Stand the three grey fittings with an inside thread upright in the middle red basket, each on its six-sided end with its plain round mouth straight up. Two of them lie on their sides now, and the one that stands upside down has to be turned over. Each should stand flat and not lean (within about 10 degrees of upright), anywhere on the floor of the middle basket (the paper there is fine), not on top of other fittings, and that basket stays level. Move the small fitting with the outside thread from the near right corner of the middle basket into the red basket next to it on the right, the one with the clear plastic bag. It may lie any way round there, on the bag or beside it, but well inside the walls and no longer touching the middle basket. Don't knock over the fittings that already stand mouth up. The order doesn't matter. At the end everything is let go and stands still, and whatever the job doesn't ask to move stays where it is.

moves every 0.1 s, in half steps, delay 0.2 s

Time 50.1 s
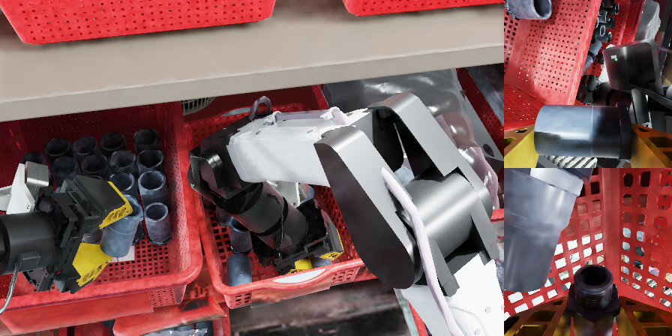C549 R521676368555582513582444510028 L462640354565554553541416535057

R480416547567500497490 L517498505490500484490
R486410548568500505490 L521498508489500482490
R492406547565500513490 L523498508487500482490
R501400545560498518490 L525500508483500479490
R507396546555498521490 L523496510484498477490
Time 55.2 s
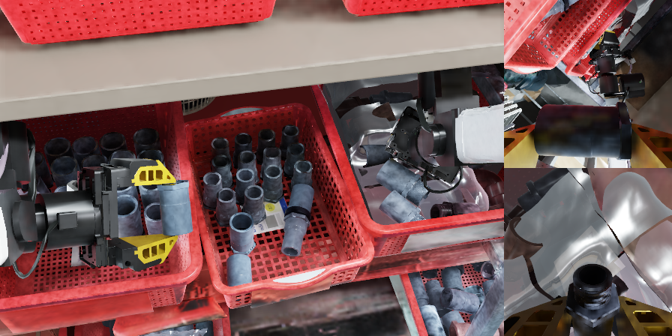C549 R558665410504575566587529461028 L477635358585535540498427568057

R502502498500500500509
R500502498
R498502498
R501504496
R501482506504500501500
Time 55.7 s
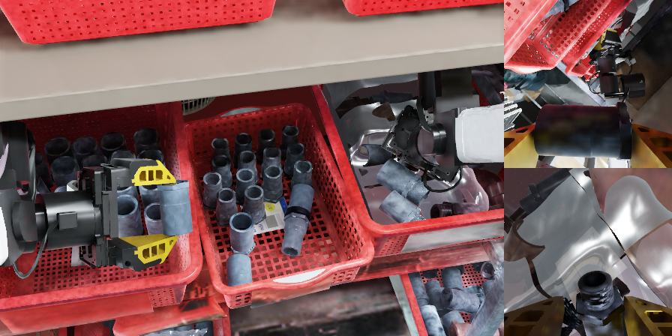C549 R558665410504575566587530461040 L477635358585535540498427568057

R500462514510500502500
R497454506508500501500 L518496499496504497490
R497446491504500501500 L539494498492508497490
R498436475503498496500 L558490495489512494490
R497418467507494493500 L564490492487512494490
R498418453511486484500 L570490491483514493490
R501438433508478475500 L578488495481514491490
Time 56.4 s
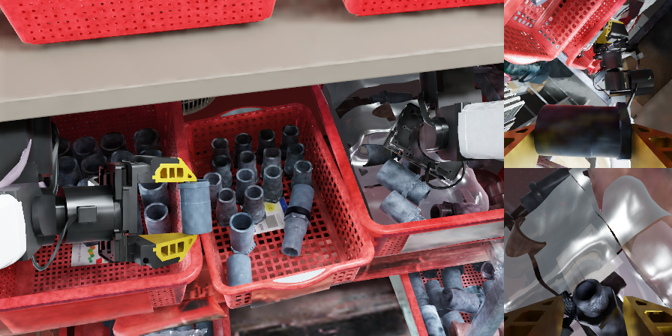C549 R558659409504575566587529461040 L486634357588535532501430571057

R501470431502478474500 L561490496485510493490
R504482430504476466514 L563492496483510491490
R506482426505472460514 L569488499483512491490
R506484440503478468507 L550490502487508494490
R508476442508476465500 L555490501485510491490
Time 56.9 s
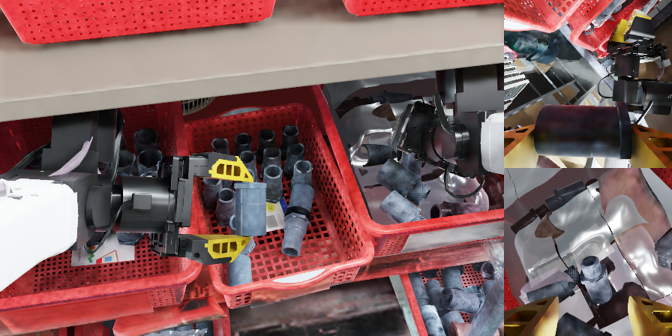C549 R558651397505571570596517476053 L503632355593533518507438578057

R508476437509472461500 L564488503485512491490
R509478422507468457500 L576488508481514491490
R508472424510466453500 L583486504477516490490
R508472426510466451500 L573496510471516489490
R507476424508466451500 L567506513467514490490
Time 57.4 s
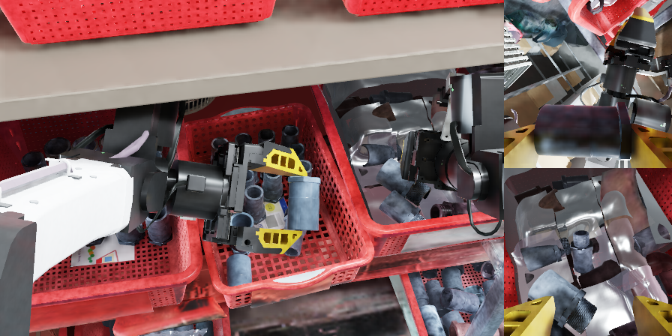C549 R559647387506566575600500492053 L516631356595531507512445583057

R504476428508466451500 L558524518463514492490
R504478430508466451500 L552536517461514493490
R499482431506466450500 L548542518459516493490
R497486431507468448500 L545544520457516493490
R489490433505468448500 L543540523457516493490
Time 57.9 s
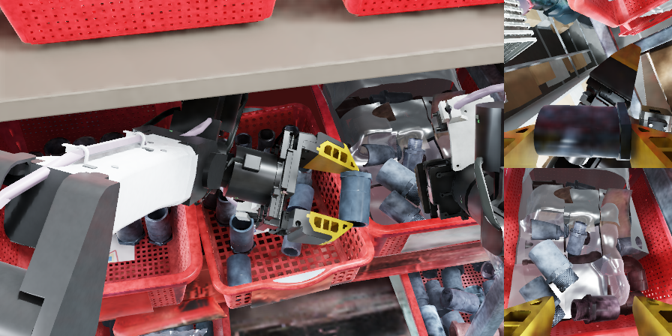C549 R560639375506557582596474512053 L529637361596527491519465592057

R484490437505468448500 L538538525456514495490
R473492445504470450500 L528528529456512497490
R466496448504470450500 L519518532456508497490
R460502451504472450500 L511498532458504497490
R458506450506474450500 L506484527457502501490
